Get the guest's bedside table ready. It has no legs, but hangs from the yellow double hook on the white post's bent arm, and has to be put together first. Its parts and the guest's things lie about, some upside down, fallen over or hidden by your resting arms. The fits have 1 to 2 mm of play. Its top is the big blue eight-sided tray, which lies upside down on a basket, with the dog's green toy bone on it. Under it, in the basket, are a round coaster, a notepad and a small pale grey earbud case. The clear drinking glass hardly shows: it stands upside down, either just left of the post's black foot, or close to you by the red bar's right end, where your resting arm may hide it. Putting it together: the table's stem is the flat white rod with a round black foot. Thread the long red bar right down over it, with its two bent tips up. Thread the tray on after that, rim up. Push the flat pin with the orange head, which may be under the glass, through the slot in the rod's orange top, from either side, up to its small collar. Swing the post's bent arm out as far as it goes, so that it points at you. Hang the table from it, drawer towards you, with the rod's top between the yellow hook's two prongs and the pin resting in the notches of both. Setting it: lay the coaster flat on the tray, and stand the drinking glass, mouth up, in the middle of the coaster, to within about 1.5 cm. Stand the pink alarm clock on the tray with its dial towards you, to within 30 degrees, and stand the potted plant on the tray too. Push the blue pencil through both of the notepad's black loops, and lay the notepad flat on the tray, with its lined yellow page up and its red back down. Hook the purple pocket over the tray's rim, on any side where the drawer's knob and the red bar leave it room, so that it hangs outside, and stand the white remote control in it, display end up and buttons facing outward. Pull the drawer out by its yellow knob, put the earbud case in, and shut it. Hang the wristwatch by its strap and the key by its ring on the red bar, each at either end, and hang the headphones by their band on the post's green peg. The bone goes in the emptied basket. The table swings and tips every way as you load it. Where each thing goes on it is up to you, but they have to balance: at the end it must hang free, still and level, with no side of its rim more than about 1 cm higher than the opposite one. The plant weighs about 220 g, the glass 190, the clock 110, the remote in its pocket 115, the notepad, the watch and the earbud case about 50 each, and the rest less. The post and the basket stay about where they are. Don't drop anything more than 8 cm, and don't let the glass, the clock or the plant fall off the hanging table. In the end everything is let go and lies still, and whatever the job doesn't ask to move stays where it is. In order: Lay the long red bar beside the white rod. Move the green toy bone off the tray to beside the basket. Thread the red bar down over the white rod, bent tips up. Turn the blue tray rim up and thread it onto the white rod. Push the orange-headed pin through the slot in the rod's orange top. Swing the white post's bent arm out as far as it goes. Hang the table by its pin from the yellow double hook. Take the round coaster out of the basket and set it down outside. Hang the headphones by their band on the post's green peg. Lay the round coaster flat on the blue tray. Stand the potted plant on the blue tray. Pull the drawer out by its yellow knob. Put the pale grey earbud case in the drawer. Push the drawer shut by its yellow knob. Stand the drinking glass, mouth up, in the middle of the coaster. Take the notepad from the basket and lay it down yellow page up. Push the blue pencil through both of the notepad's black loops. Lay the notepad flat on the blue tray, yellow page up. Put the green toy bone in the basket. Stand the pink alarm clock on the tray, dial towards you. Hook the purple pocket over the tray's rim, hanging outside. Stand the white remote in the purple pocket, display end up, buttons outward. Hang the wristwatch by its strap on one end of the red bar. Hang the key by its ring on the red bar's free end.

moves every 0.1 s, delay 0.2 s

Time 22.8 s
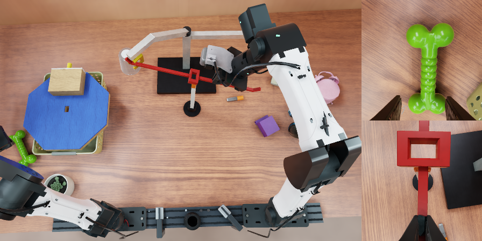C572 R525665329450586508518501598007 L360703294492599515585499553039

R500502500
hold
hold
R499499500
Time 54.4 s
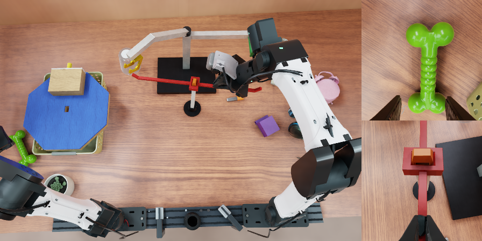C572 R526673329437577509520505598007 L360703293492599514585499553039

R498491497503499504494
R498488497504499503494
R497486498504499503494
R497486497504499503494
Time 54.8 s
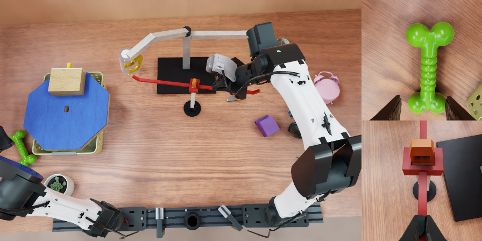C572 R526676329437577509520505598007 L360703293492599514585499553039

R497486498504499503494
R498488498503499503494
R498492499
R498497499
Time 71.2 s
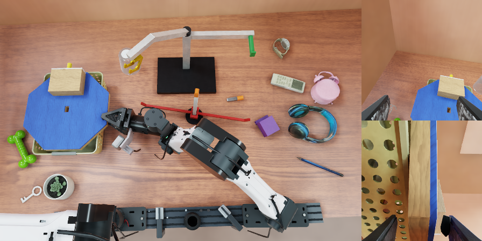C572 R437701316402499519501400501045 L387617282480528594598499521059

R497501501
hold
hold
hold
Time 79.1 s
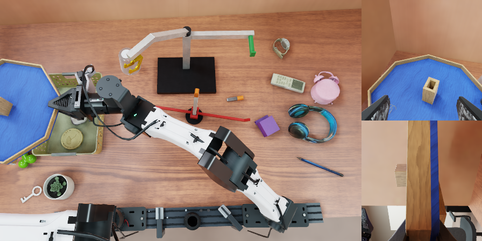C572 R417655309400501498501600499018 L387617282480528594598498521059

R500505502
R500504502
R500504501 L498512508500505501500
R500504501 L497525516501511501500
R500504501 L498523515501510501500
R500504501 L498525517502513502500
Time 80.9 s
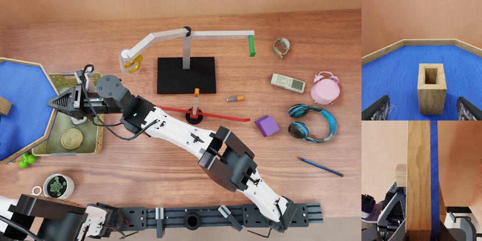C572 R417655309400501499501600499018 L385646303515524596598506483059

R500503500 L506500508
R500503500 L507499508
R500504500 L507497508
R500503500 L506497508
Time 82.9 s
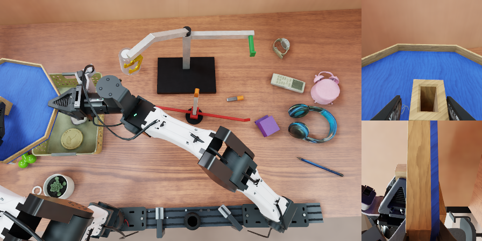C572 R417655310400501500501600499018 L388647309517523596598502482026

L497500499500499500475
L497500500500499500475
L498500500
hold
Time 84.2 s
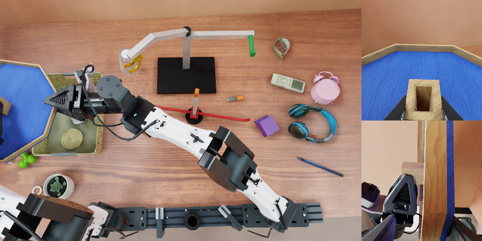C572 R417654309400500499500600500048 L386648309514526596599502485026

R499503501 L504495500502503500490
R507503501 L502496500
R514503501 L501496500
R521504499 L499497500
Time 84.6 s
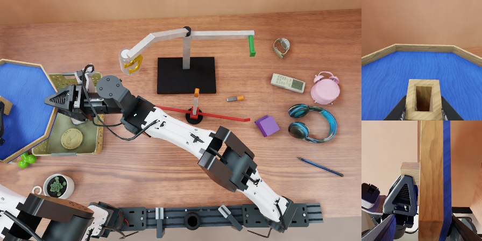C572 R417654309400500499500600499048 L387648309516524596599501483026

R527501501 L499497500
R532496492 L498497500
R535494481 L497497500
R527496479 L497497500
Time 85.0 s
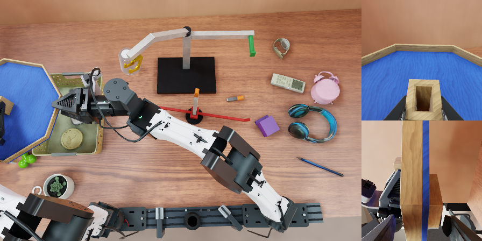C572 R423657308400500498501600499048 L388648309517524596598501482026

R526497476501500499500 L498498500
R529501473502501497500
R532503469503501496500
R522499475504500498500
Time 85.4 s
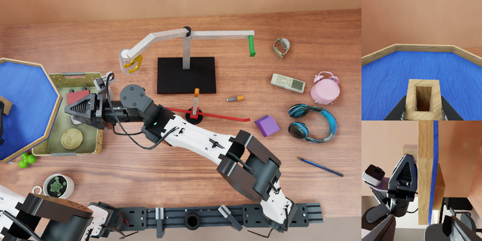C572 R433656301400502498502600498048 L387647309517523596598502482026

R523497477508500497500
R529501477510501494500
R535503473512501492500
R525499479511501495500
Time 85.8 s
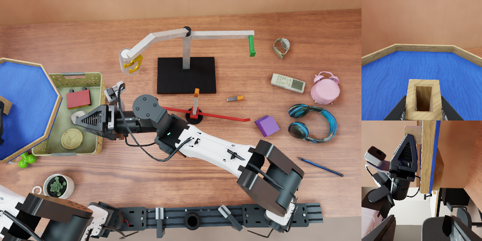C572 R440654294400504497504600501048 L387647309517523596598502482026

R528502485513500494500 L510494502
R534511489513501490500 L521489503
R540514490514501488500 L529485503
R530507494513500493500 L528488502
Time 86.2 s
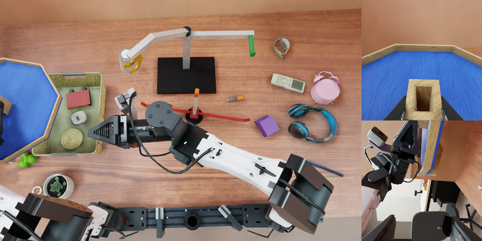C572 R450653286401513495513599511048 L387646309516523596598503483026

R527506501513500495500 L528494502
R525514503510500494500 L524501503498498496490
R525519502508500493500 L524503503497498496490
R522515501508499494500 L521502502497498496490
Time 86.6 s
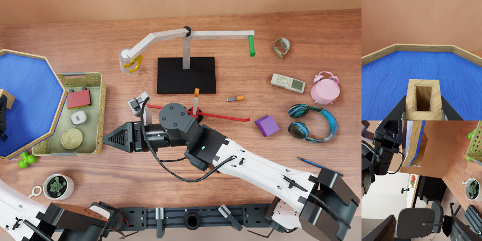C572 R459651284402519497518596521048 L396639310517521596598506481026

R519512500507499495500 L517503502497498497490
R517512500506499496500 L514506502497498497490
R515513500505499496500 L512507501497497497490
R514514500504500495500 L511507501497497498490
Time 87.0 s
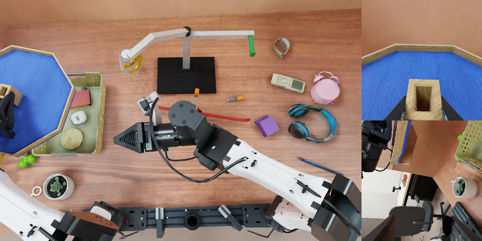C572 R464652284402522498521594527048 L401637311518521596598505481026

R514514501503500495500 L511506501498498498490
R514513501503500496500 L511506501498498498490
R512513501503500496500 L509508501498498498490
R509514500502500496500 L507509501497498498490
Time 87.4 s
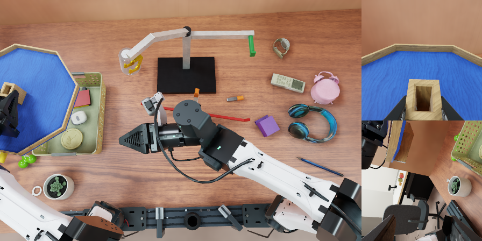C572 R467652285403524499523593530048 L404635311517521596598504481026

R507514500501500497500 L504510500497498499490
R506513500501500497500 L503510500497498499490
R506513500500500497500 L503510500498498499490
R506512500 L503509500498498499490
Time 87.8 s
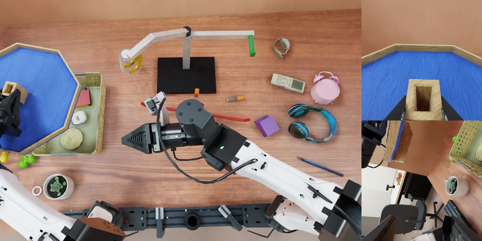C572 R468653284403525499523592532048 L404635311517522596598504481026

R505510500 L503508500
R503506500 L501504500
R501502500 L500503500
hold
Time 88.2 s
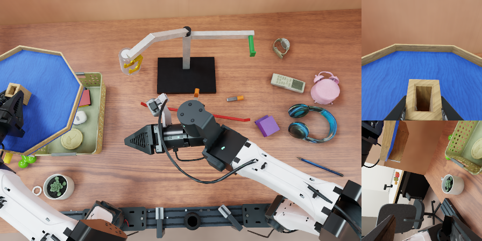C572 R470655285404527499525591532048 L405637311516523596598502483026

R515504502503499497500 L514494503
R529506504507499494500 L528486505
R538505506511499494500 L537479505
R527500504511498497500 L527483503
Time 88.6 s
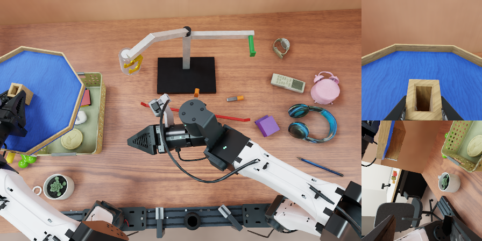C572 R474658285405532499530590531048 L409636312517524596598503482026

R527502504512496496500 L522486505499498498490
R530507505511496494500 L522488509498498498490
R536508508513496494500 L528483511499499498490
R526503505512496496500 L521482507
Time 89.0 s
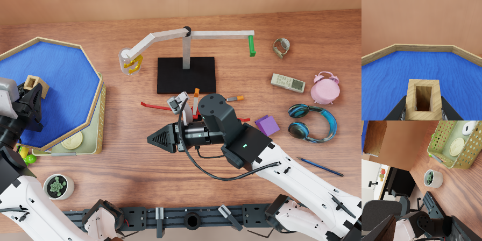C572 R486659287408539502537585539048 L421631314520523595598503479026

R526503505512495496500 L520478507501497500490
R529506506512495495500 L522474510501498501490
R535505509514496494500 L528470512
R525501506513495497500 L519472508502498502490
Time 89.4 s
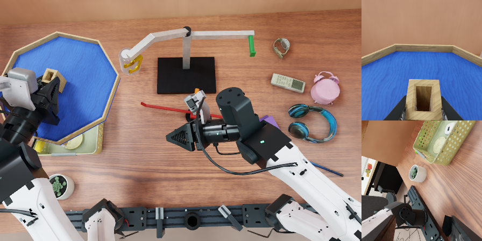C572 R498662290411546505542578546048 L432629317524524594597501475026

R525500507514494497500 L519476506502497501490
R529502508513495495500 L523478505502498501490
R535502510515495494500 L532476505502500501490
R523495510515494497500 L521477503503498502490
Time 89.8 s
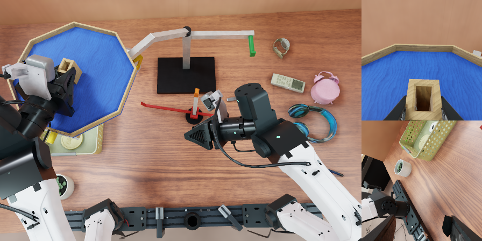C572 R510666292415552507548571552048 L444625320529525592595501470026

R523491511517493497500 L521479499503498502490
R527491512517494497500 L524483497503498501490
R534494516518495495500 L532484495503500501490
R524493514516494497500 L521484496503499501490
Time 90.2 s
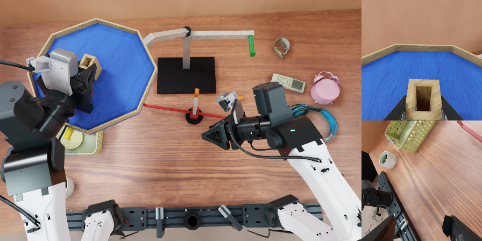C572 R521669293419557510551563558048 L456623320534526590594501465026

R524493515517493496500 L519488495503498501490
R528496515515493495500 L522491495503498501490
R535499517516494494500 L530493492503500501490
R525497516515494495500 L520495495
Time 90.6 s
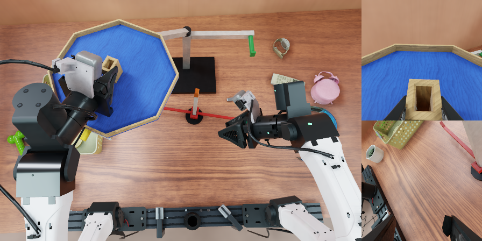C572 R532670295422561514554554565048 L468622317540525588591502458026

R526498516516494494500 L518499498501497500490
R531499516515494493500 L522503499500497500490
R538502517515495492500 L529504498500500500490
R529501516513495493500 L520503500
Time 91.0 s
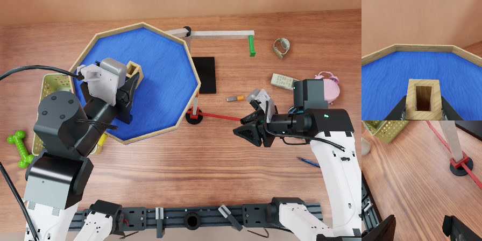C572 R543671298425563519555544571048 L480621313546524586588503452026

R530502516513494492500 L519503502500496501490
R535502516513495491500 L524506502500496501490
R542505518514496489500 L531508501500498501490
R532503515512495491500 L521509504500496501490
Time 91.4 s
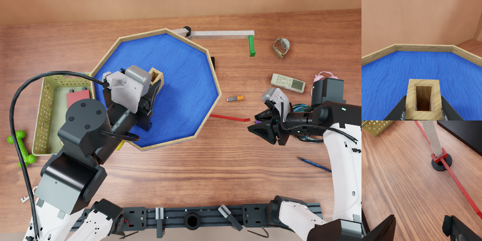C572 R554673301429565525556533576048 L491621309552523582584503446026

R533503514511495491500 L520511505500494501490
R536504514511495490500 L524512505500492501490
R543506516512496489500 L531515503499492501490
R533505513510496491500 L520514506499491502490
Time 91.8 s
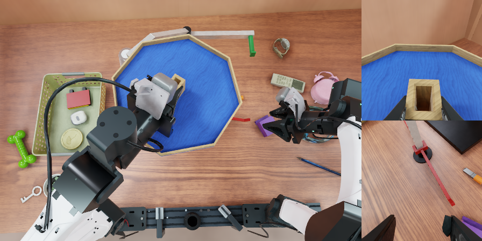C572 R565675304433568531557520580048 L503624306555522580582503443026

R531504512509496492500 L517517509500488502490
R531503513508496492500 L519517509501486501490
R536504514509496491500 L527522508500486501490
R528504511507497493500 L517522509499487502490
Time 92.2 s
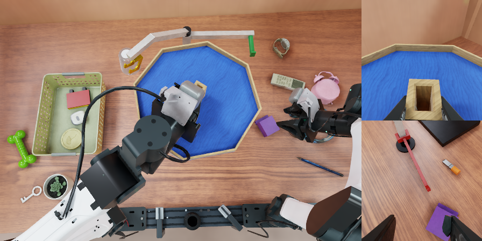C572 R575677306438569537557507582048 L514628305553522582583502445026

R517502508504497495500 L508525519498483502490
R509499508502498497500 L502525528499479501490
R506498508 L503527531498477500490
R506499507 L493529535497478501490
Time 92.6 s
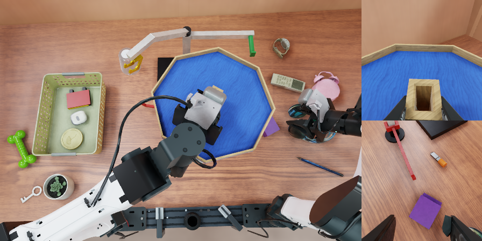C572 R581679307440570539555500584048 L522636307545524586588502453026

R506499507 L483522537498478500490
R505499507 L477513537499480499490
R504500505 L475510535499481499490
R502500503 L479511527500485500490
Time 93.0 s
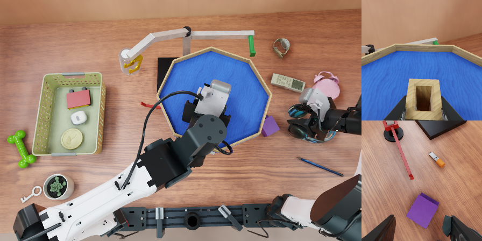C572 R582678308441571539555499584048 L521646316531530590595502467026

R501500502 L484510519501489499490
L486510515502492500490
L485515512500492502490
L486515511500493503490
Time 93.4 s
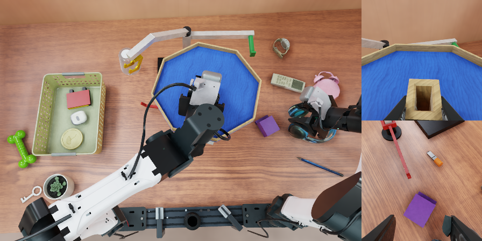C572 R582678309441571539555499584048 L518649321524529592597499475026

L488512511500493502490
L488511511501494502490
L489511511500494502490
L489513510500494503490
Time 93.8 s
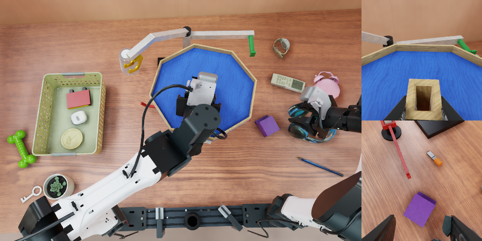C572 R582678309441571539555499584048 L516652322523529593597499477026

L491510509500495503490
L492508508500495503490
L492506508500495502490
L492505508500495502490
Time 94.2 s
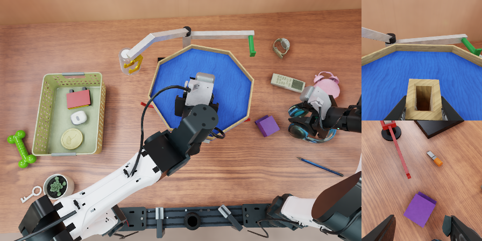C572 R582678309441571539555500584048 L515653323522530593597499478026

L493505508500495502490
L493505508500495502490
L494503506501496502490
L494500504501497501490
L496499502
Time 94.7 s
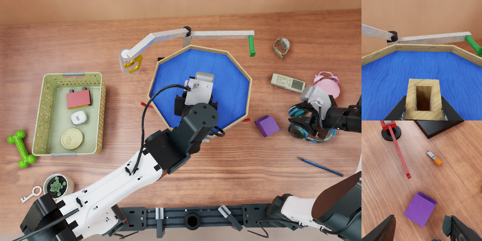C572 R582678309441571539555500584048 L514655324519531593598500480026

L497500501
hold
hold
hold
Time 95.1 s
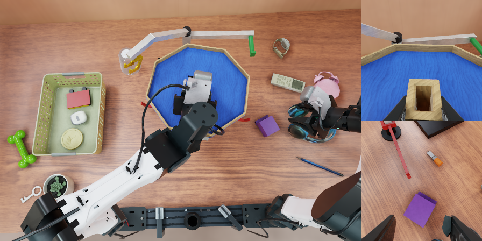C572 R582678309441571539555500584048 L513655325517530594598500482026

hold
L499503500
L498505501
L498507501
L499506501
L501507500
L502507500
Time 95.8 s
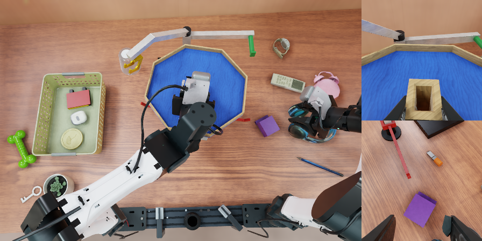C572 R582678309441571539555500584048 L512656325517530594598501483026

L502507499
L502508499
L502509500
L503509500
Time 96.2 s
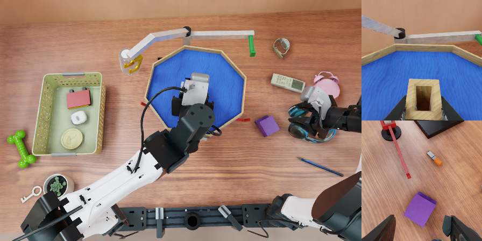C572 R582678309441571539555500584048 L512658325516529594598500483026

L503509500
L502511500
L502512499
L502513499
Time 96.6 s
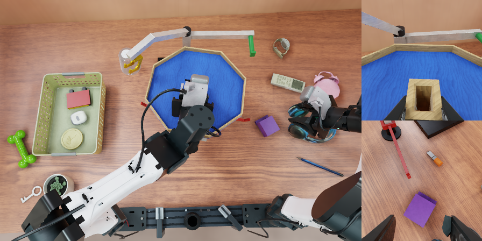C572 R582678309441571539555500584048 L512660325517529594598500483026

L502513499
L502513500
L503512500
L503512500
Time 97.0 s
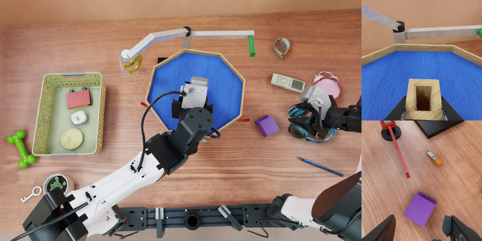C572 R582678309441571539555500584048 L512663325517529594598500483026

L502512499
L502511499
L502511499
L502511500
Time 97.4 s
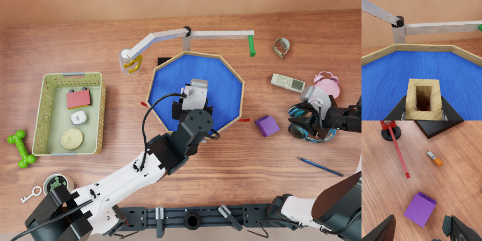C572 R582678309441571539555500584048 L512666325517529594598500483026

L502513500
L502514499
L502515499
L502515499
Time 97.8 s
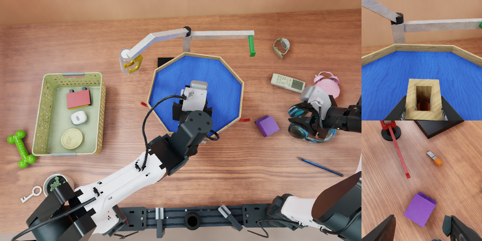C572 R582678309441571539555500584048 L512668326517528594598499483026

L502516499498501502490
L501517499498501502490
L501518499498501502490
L501518499498501503490
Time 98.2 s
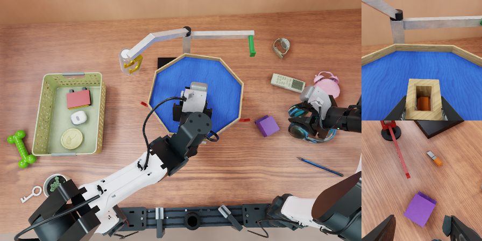C572 R582678309441571539555500584048 L512670326517528595598499483026

L501519499498501503490
L501519498498501503490
L501519498498501503490
L501519498498501503490
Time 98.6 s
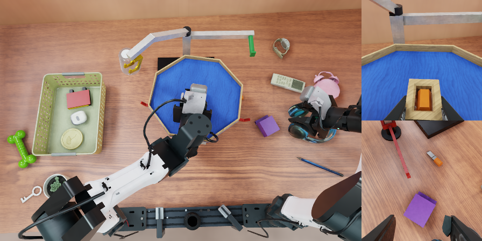C572 R582678309441571539555500584048 L512672326517527595599499483026

L501519498498501503490
L501519498498502502490
L501518498498502502490
L502518498498502502490
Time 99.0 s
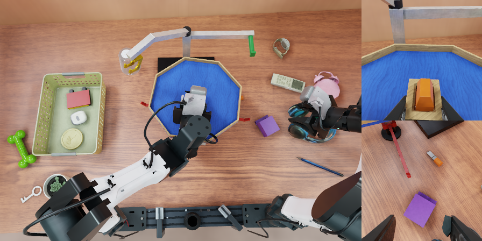C572 R582678309441571539555500584048 L512676326516527595599499483026

L502517498498502503490
L502517498498502502490
L502517498498502502490
L502517498498502502490
